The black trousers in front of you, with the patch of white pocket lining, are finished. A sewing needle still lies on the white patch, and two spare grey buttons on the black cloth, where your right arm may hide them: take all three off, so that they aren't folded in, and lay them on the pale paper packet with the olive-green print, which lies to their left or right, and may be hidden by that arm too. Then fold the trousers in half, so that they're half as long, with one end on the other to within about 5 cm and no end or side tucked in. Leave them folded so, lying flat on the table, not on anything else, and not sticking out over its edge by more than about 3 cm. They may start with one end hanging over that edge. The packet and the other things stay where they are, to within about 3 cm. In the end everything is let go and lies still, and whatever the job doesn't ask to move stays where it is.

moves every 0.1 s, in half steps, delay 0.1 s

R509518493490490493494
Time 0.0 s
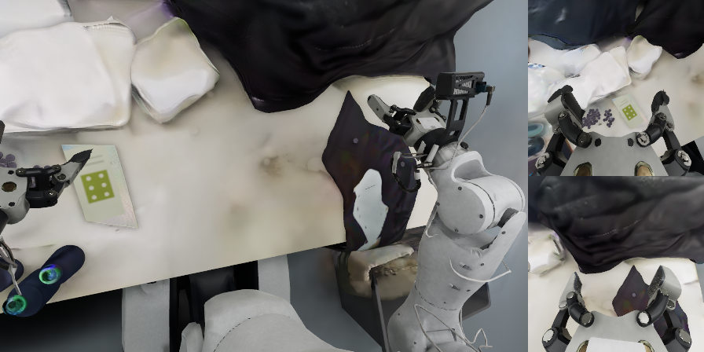C608 R606621292485556582599503516121e626618171 L464619266522559578596503471120e470607145

R517538483479482487494
R527544484475480482483
R525542486477480482486
R527542486477480482478
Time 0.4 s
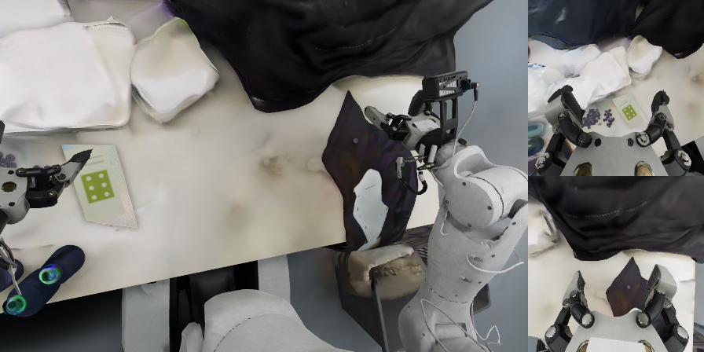C608 R609630289480570569595497531104e633616174 L464619266522559578596503471120e470607145

R525542484477480482485e560476526
R523542484477478482478e566470528
R523546482475478482485
R523546484475478482478
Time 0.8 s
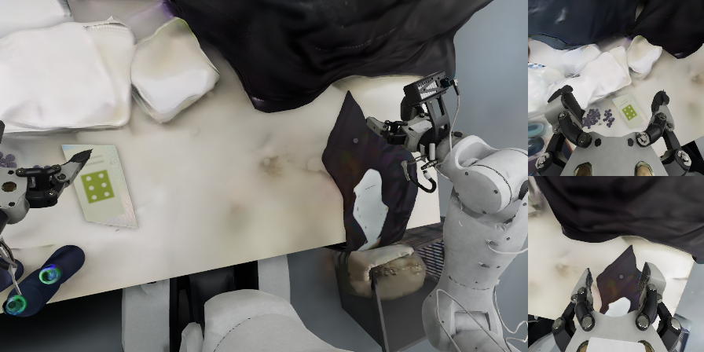C608 R614639285480583553589493546078e643611180 L464619266522559578596503471120e470607145

R521544485475478482486e552464538
R521544485475478482478e557458540
R527546484475478480485
R521546483475478482478
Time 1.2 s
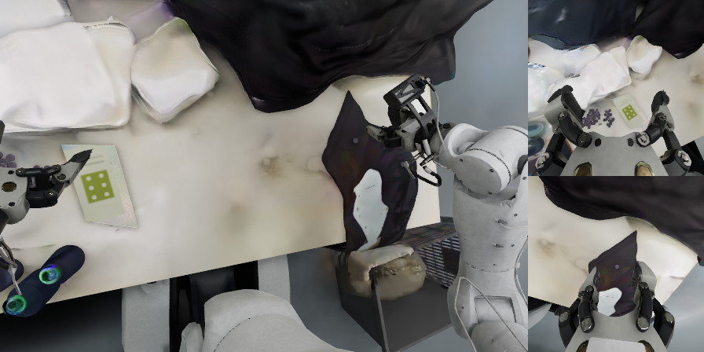C608 R618648281484593534579492561052e651605187 L464619266522559578596503471120e470607145

R519546483475480484486e527468542
R519546485477480484485e529464544
R525546486477478480492
R519546485475478482495
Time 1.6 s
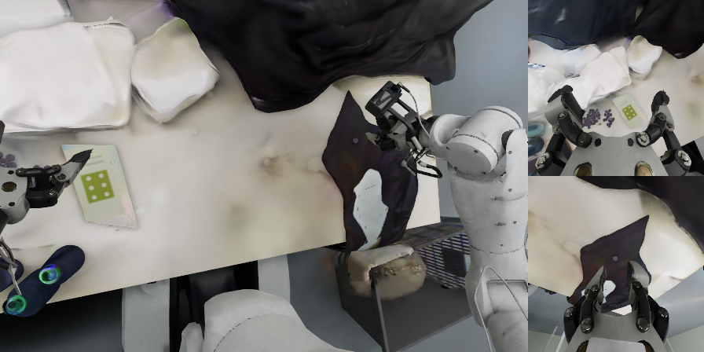C608 R622658277491598515568495573032e655600195 L464619266522559578596503471120e470607145

R515544487475480484500e514460555
R514526495485486487500e517464541
R512522499494492494500
R506524498498496498500
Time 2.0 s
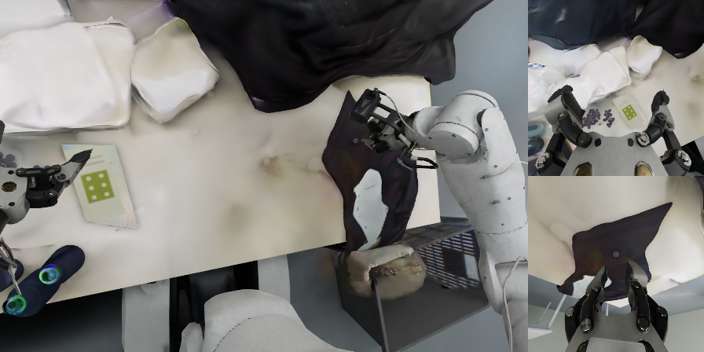C608 R624664276497600504560499580031e657595202 L464619266522559578596503471120e470607145

R509528493496498498500
R503524492e511480513
R500520494496498498500e515474517
R510514497498498496500
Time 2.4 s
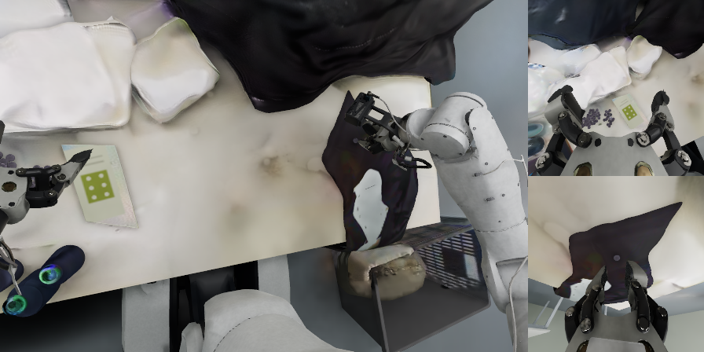C608 R625669275499600501558500581031e657593204 L464619266522559578596503471120e470607145

R506514500498498498500
R506516496
R502516496e505484512
R500510498e509478515
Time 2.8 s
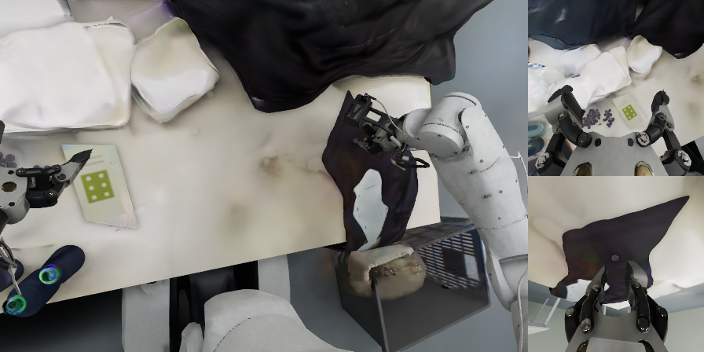C608 R625672274498600501558500581031e658591205 L464619266522559578596503471120e470607145

R506502500
hold
hold
hold
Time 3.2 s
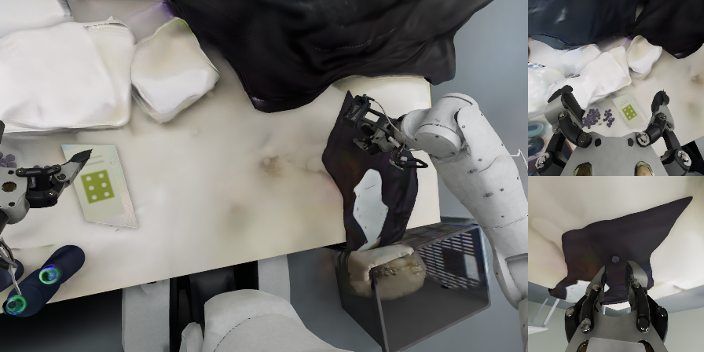C608 R626672274499600500558500582031e659589206 L464619266522559578596503471120e470607145

hold
R500506498
R500512496
R502512496
R500512494
R498514494e503488508
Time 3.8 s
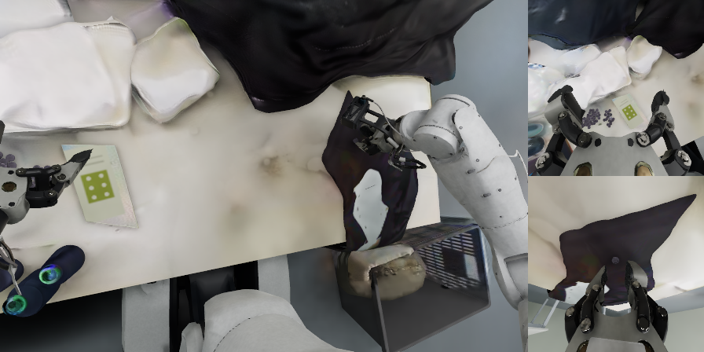C608 R626673274499600501558500581031e659589206 L464619266522559578596503471120e470607145

R498512494e505484510
R506508498
R504506502
R500510500
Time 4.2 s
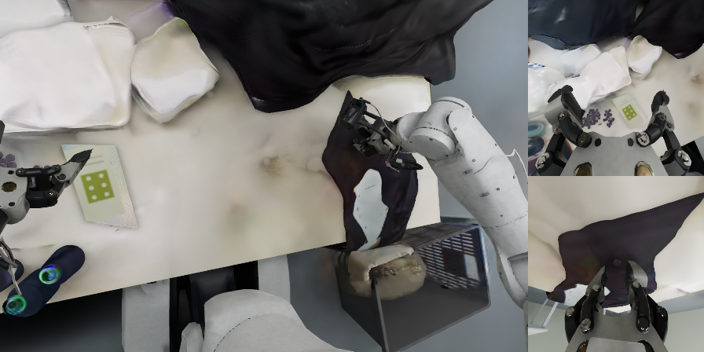C608 R626676274499600501558500581031e660588207 L464619266522559578596503471120e470607145

R498510500
R498510498
R498510496e499492510
R498512496e499490510
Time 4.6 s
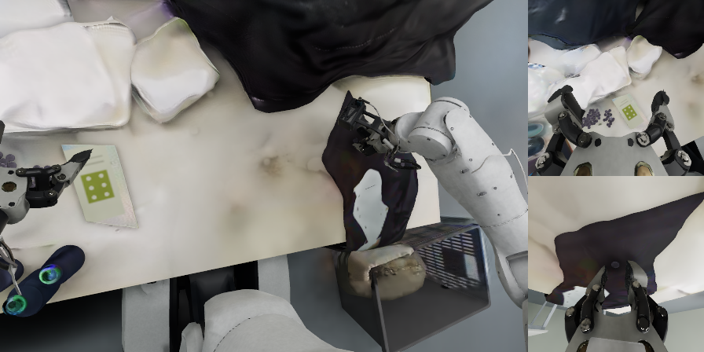C608 R625678273499600500558500582031e659588208 L464619266522559578596503471120e470607145

R502510500
R500500500
R500500500
hold
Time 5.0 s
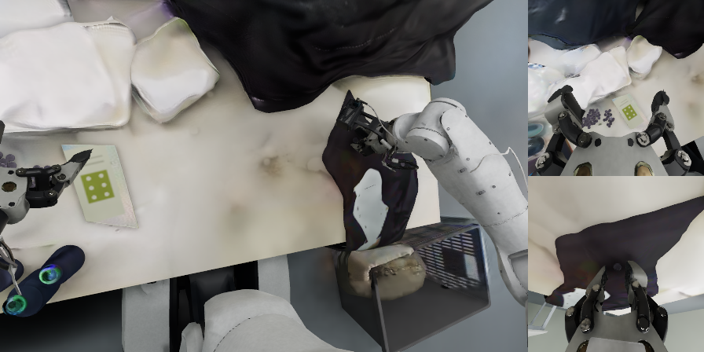C608 R626678274499600501558500581031e660587208 L464619266522559578596503471120e470607145

hold
R498502498500500500477
R498502498500500500477
R498502498500500500486
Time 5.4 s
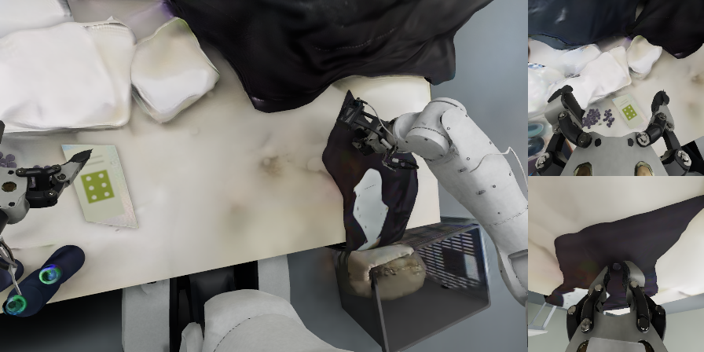C608 R626678274499600501558500581012e660587208 L464619266522559578596503471120e470607145

hold
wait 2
R500478500
R500456500
R504462506
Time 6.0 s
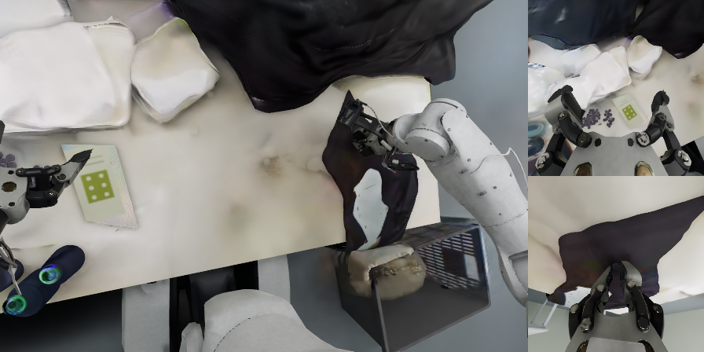C608 R625675272499600500558501582012e660586208 L464619266522559578596503471120e470607145

R503482510
R504496504
R504496502
R502496502
R502496504
R502498504
hold
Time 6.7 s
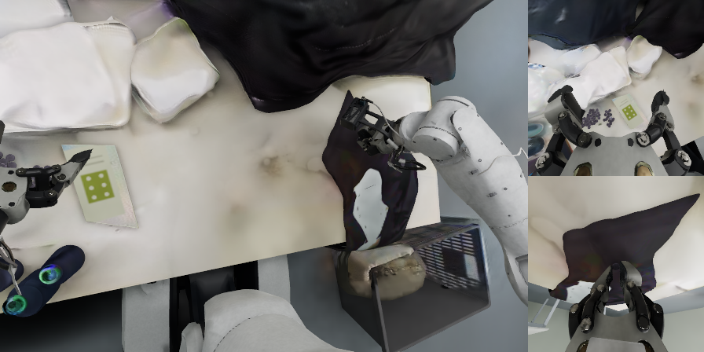C608 R626673274499600501558500581012e661585208 L464619266522559578596503471120e470607145

hold
hold
R472490494502498504490
R443482486505498508490
R427478481505498510490
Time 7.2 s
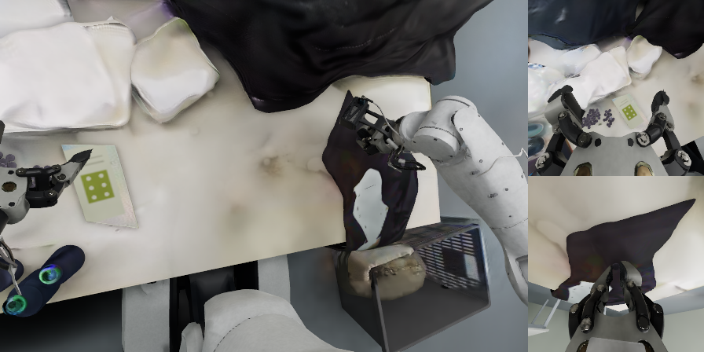C608 R620670273497600503558500581012e661585208 L464619266522559578596503471120e470607145

R457488485504498506490
R455494489504498506490
R441498488503500508490
R423496487505498510490e489504511
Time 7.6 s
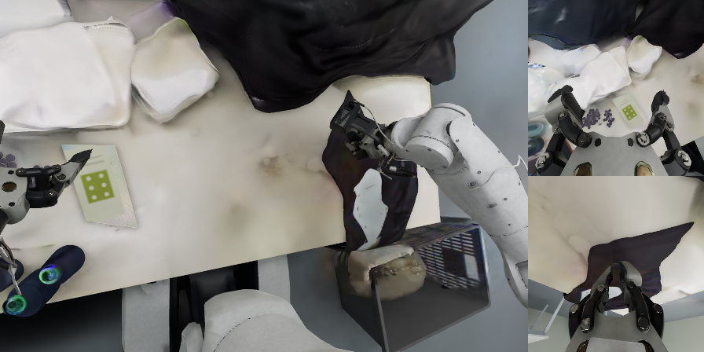C608 R610668271492600506558500582012e661586207 L464619266522559578596503471120e470607145

R447498490504498506490e495498512
R449498491504496504490
R437498490506498506490
R421498485505496510490
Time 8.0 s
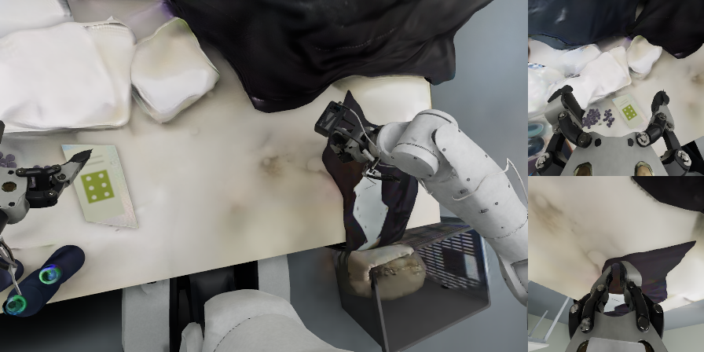C608 R598667270487599510557500582012e659587209 L464619266522559578596503471120e470607145

R447502486502496506490
R449502489502498506490
R437502488503500508490
R421502485505496510490
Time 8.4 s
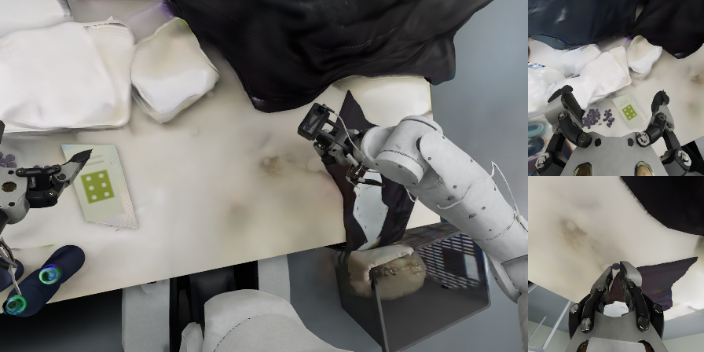C608 R586667268482598512557500582012e656590210 L464619266522559578596503471120e470607145

R447504486504496506490
R447504486502498506490
R437504488504500506490
R421502485505498508490
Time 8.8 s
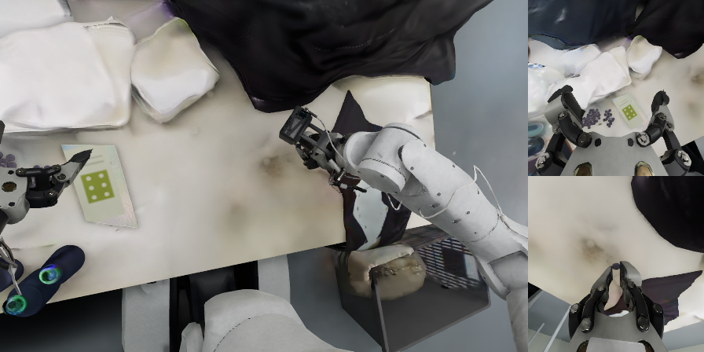C608 R574667267477596515556500583012e651593212 L464619266522559578596503471120e470607145

R447502486504496506490
R447504486502496506490
R437506490503498508490
R421504485505498510490
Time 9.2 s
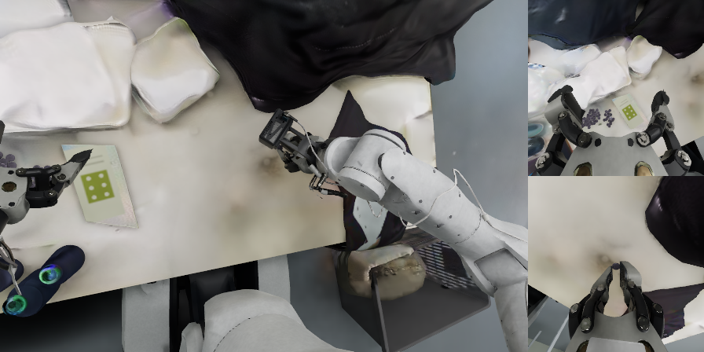C608 R562667266472594518555500584012e646596213 L464619266522559578596503471120e470607145

R451506487502498506490
R449506487502498506490
R439506490504500506490
R421504483505498508490
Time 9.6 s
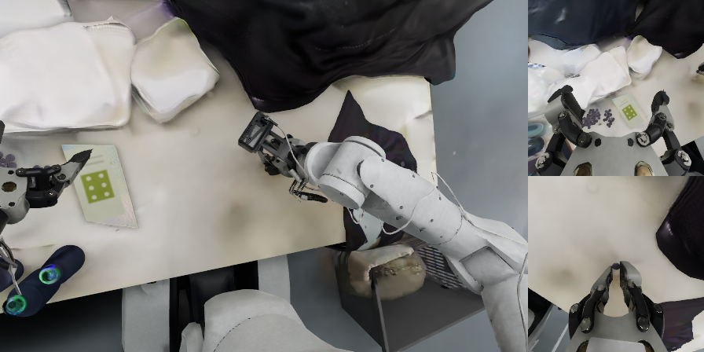C608 R548667264466592522555500584012e639600214 L464619266522559578596503471120e470607145

R447504486504498506490
R449506487502498506490
R439508490504498506490
R421506485505496508490
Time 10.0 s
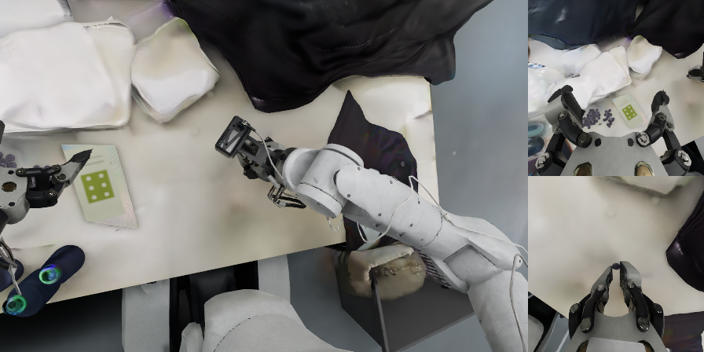C608 R538667263462590524554500584012e633603215 L464619266522559578596503471120e470607145

R449506487502498506490
R449506487502498506490
R439508490504500506490
R421508485505498508490
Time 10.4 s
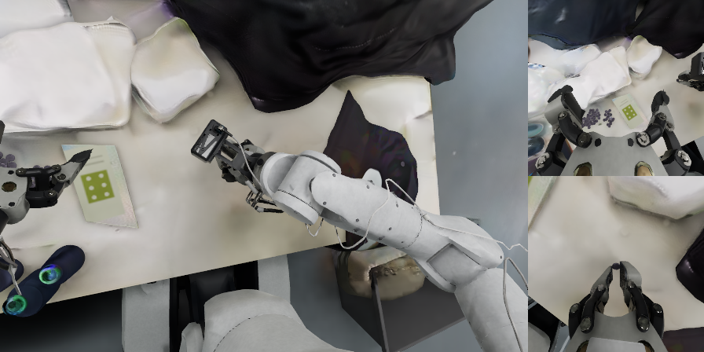C608 R526668262458587526553500585012e626605215 L464619266522559578596503471120e470607145

R449508489504498506490
R451508489502498506490
R441508490504498506490
R423508483505498508490e443516484
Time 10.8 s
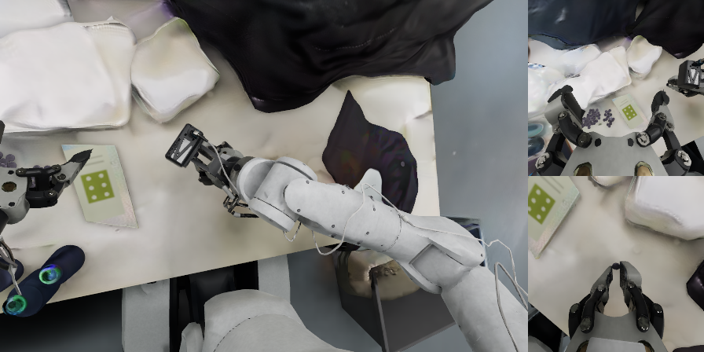C608 R515668261453584528553500585012e617607215 L464619266522559578596503471120e470607145

R449508487504498506490e461514485
R449510487502498506490
R438508494503500508490
R423508487503498508490
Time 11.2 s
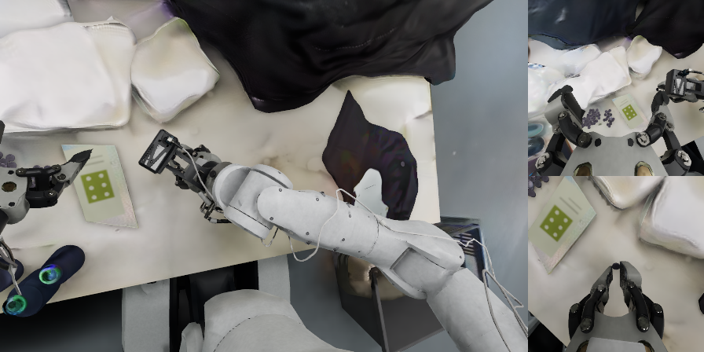C608 R503669260449580531552500585012e609609213 L464619266522559578596503471120e470607145

R451508487
R451510489502498504490
R439514490504500504490
R427514483504498504490
